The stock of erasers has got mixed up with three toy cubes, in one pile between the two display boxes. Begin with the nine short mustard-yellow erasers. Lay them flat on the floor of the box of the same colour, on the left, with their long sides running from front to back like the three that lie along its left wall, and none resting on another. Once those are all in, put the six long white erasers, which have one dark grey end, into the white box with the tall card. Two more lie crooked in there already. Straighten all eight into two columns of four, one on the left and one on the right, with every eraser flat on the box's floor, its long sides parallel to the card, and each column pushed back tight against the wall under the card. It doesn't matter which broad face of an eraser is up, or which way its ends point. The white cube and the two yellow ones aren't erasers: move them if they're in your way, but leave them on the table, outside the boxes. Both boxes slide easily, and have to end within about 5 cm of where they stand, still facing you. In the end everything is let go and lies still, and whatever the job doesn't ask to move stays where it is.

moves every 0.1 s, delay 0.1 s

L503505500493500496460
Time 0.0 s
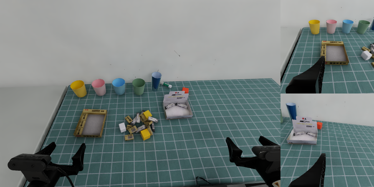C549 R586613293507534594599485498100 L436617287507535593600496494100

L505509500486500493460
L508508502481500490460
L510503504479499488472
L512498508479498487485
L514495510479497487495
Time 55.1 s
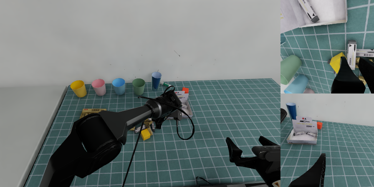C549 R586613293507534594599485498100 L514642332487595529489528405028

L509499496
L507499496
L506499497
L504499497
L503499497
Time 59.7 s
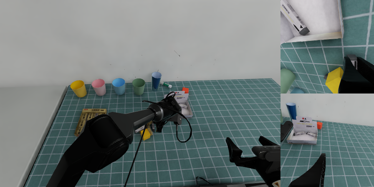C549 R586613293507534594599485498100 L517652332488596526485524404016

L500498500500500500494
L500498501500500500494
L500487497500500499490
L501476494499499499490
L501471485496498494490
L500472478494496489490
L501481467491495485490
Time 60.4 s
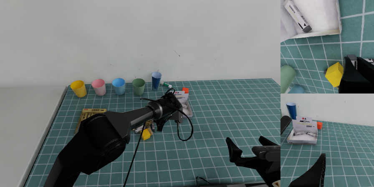C549 R586613293507534594599485498100 L517645328493597522489521403016

L502491460490494482490
L503497471493495486490
L504499470493495486490
L504498467492494484490
L504498473493495487490
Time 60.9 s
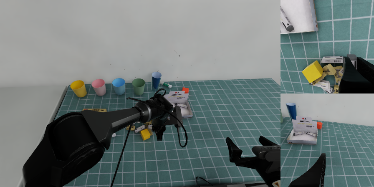C549 R586613293507534594599485498100 L517644315509599511498511401016

L505499471493495485490
L505500470493495484490
L504500475494496487490
L504506481497497492490
L503510487499499496490
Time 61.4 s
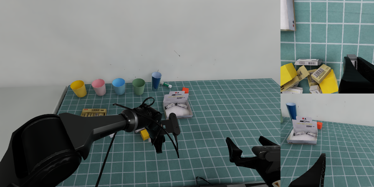C549 R586613293507534594599485498100 L518645302527596501506500400016

L502513489
L504510489
L505510491
L504510494
L503511495
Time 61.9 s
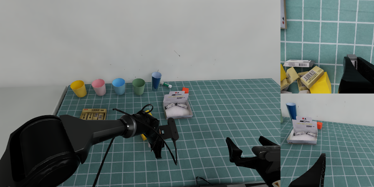C549 R586613293507534594599485498100 L518649299529596502508499400016

L503512496
L503512495
L503512495
L502509496
L502506496
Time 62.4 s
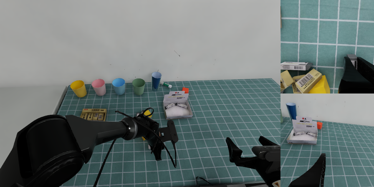C549 R586613293507534594599485498100 L518653298529596502508499400016

L502504497
L502504497
L502503497
L502503497
L502503497
L501502498
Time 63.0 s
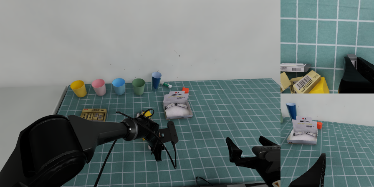C549 R586613293507534594599485498100 L518654298529596502507500400016

hold
hold
hold
L500500500500500500514
L500499500500500500512
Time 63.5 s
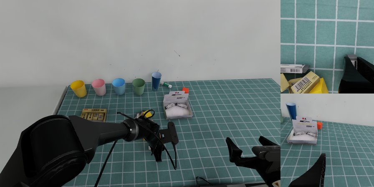C549 R586613293507534594599485498100 L518654298529596502507499400017

L495486501501499499508
L490473502
L476463513503493495500
L462460524505488493500
L456472530506486492500
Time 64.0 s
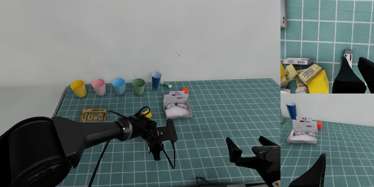C549 R586613293507534594599485498100 L515646298532595504510501400027

L459482532507487491500
L466490528507489492500
L471495525505492495500
L475497521503495497500
L478498518502497498500
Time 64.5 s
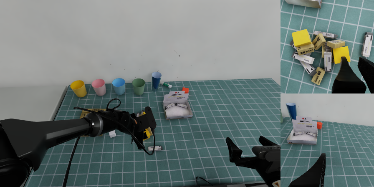C549 R586613293507534594599485498100 L500642308539591516525506403027

L481498515502498498500
L485498513
L488498511
L489498509
L490498508
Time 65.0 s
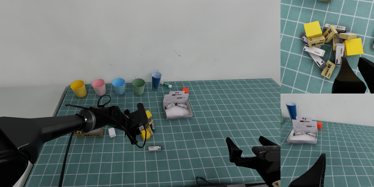C549 R586613293507534594599485498100 L494642313541590518527507404027

L491499506
L491500505
L491500505
L493500503
L495501501
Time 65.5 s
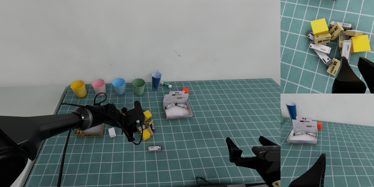C549 R586613293507534594599485498100 L491642316541589520527509404027

L497500499
L497500499
L497501499
L497501499
L498500499
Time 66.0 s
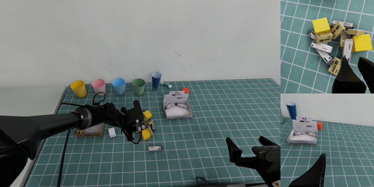C549 R586613293507534594599485498100 L491642316541589520528509404027

hold
hold
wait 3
L501503501
L502505501
L502508501
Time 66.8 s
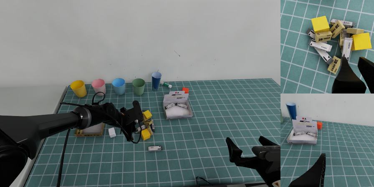C549 R586613293507534594599485498100 L490642316541589519527507404027

L502510502
L502510503500500501500
L502510503
L503510503
L503509505501500501500
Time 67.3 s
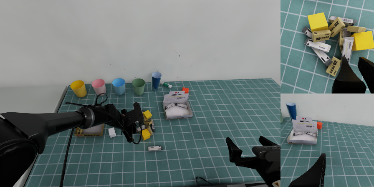C549 R586613293507534594599485498100 L491646316540590517527506404027

L504508505
L505507504501501501500
L506506505
L507506505
L506507506502501501500
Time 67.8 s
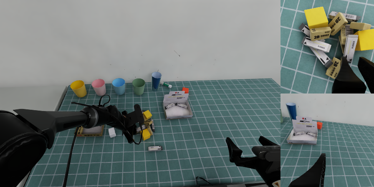C549 R586613293507534594599485498100 L491650316539591515527505404027

L506506506
L506504505
L506502504
L505500504
L505499504
